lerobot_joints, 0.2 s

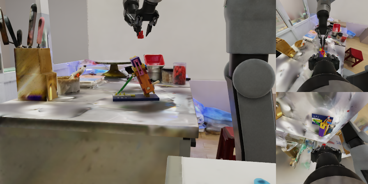R joints -125 -64 70 83 -100 -13 65, 447 -16 288, -30 64 -71, -91 -42 0, 5. L joints 110 42 -62 -122 -102 16 10, 428 19 284, 29 -65 -70, -91 -42 1, 38. Camera 256 1110 236, 17 -97 -18, -99 -17 0
{"right_j1.pos": -124.8, "right_j2.pos": -63.6, "right_j3.pos": 69.5, "right_j4.pos": 83.5, "right_j5.pos": -100.0, "right_j6.pos": -13.3, "right_j7.pos": 65.0, "right_grip.pos": 5, "left_j1.pos": 109.6, "left_j2.pos": 41.9, "left_j3.pos": -62.3, "left_j4.pos": -121.7, "left_j5.pos": -102.2, "left_j6.pos": 15.8, "left_j7.pos": 9.5, "left_grip.pos": 37}

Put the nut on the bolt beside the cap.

{"right_j1.pos": -124.8, "right_j2.pos": -63.6, "right_j3.pos": 69.5, "right_j4.pos": 83.5, "right_j5.pos": -100.0, "right_j6.pos": -13.3, "right_j7.pos": 65.0, "right_grip.pos": 0, "left_j1.pos": 110.6, "left_j2.pos": 42.7, "left_j3.pos": -62.7, "left_j4.pos": -121.3, "left_j5.pos": -102.4, "left_j6.pos": 15.0, "left_j7.pos": 8.8, "left_grip.pos": 38}
